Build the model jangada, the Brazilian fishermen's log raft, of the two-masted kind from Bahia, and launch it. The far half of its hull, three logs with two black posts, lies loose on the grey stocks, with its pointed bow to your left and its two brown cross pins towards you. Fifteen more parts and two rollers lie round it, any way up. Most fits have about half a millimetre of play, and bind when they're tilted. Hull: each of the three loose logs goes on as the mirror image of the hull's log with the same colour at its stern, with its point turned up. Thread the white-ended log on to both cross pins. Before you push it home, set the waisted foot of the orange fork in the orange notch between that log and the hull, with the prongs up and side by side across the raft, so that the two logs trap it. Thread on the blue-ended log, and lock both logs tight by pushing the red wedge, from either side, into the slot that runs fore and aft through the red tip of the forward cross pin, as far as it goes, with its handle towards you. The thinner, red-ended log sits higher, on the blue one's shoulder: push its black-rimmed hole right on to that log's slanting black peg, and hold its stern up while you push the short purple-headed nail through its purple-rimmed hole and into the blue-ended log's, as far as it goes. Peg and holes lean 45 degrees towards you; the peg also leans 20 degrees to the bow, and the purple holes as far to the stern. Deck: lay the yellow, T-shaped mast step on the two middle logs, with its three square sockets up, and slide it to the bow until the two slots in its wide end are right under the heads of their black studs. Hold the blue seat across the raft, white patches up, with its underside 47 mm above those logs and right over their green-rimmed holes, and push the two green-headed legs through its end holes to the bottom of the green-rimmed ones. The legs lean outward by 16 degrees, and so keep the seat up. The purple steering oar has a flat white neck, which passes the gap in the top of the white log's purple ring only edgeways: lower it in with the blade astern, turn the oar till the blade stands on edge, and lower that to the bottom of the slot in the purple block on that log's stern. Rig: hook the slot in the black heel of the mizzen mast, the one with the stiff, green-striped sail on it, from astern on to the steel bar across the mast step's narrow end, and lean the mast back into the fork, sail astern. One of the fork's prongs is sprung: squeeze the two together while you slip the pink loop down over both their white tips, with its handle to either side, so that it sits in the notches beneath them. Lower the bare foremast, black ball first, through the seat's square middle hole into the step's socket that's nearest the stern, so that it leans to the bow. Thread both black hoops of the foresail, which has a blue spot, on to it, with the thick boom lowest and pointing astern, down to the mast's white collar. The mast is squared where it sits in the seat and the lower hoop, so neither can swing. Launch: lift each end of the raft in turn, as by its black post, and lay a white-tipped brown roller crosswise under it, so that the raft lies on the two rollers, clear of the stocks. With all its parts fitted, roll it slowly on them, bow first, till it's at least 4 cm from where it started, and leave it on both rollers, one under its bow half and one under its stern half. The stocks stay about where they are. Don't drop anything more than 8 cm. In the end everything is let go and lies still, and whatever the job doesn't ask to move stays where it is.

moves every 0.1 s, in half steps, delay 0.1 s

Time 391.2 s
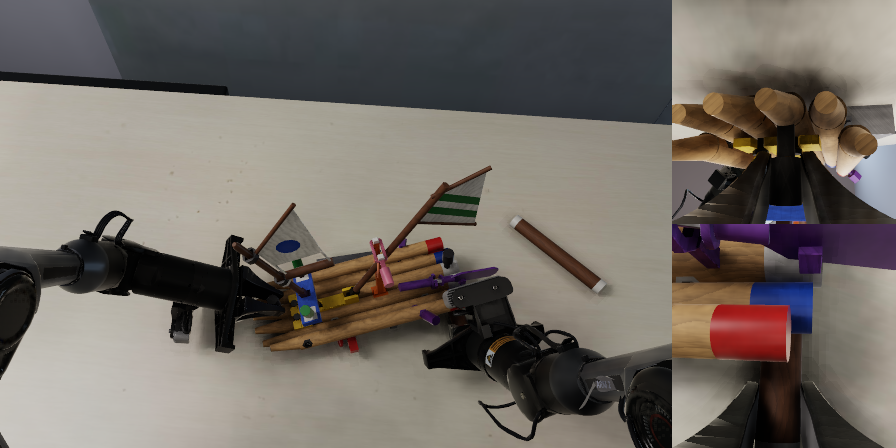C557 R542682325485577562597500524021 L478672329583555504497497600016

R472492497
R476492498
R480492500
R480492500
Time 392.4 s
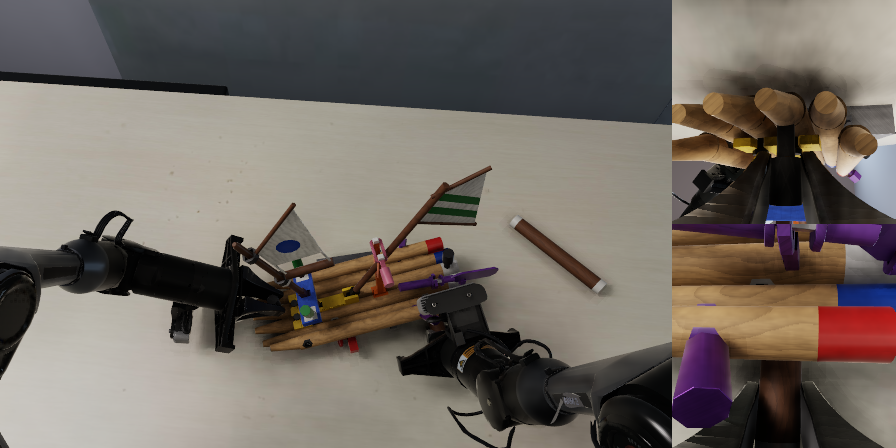C557 R535683324485577562597500523021 L478672329583555504497497600016

R502498502
hold
hold
hold
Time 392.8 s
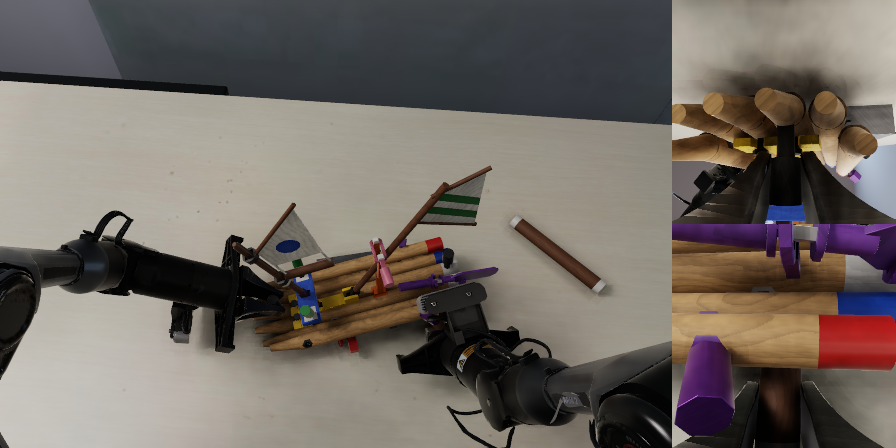C557 R535682324485576563597500523021 L478672329583555504497497600016

hold
hold
hold
hold
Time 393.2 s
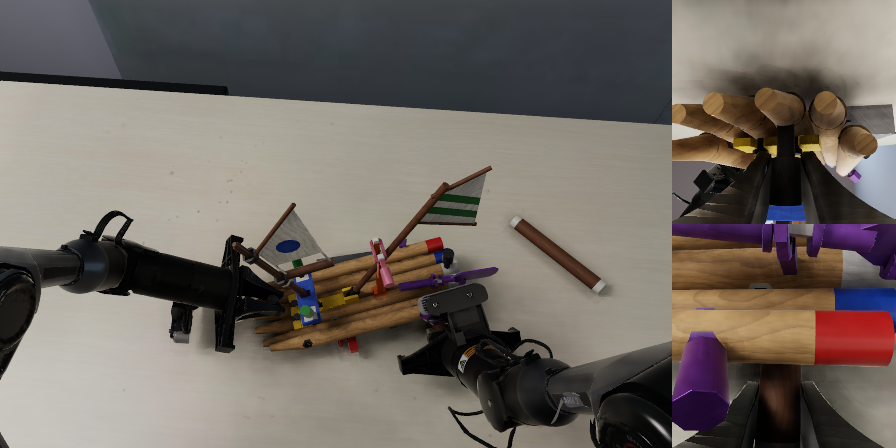C557 R536682324485576563597500523021 L478672329583555504497497600016

hold
L502496502502500502490
L502492502504502504490
L502492504505502506490
L502490504505500508490
L502490504503500508490
L503490506503500510490
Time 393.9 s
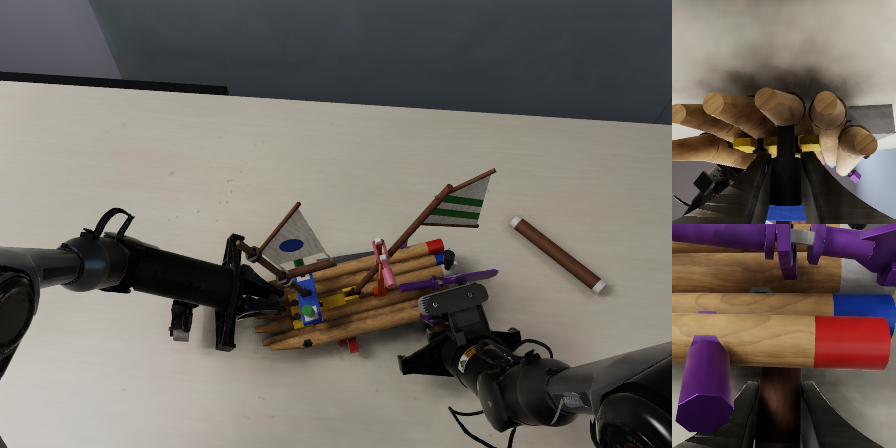C557 R536682324485576563597500523021 L478672329582557504497497600016

L503494506503498506490
L500500504500498502490
hold
hold
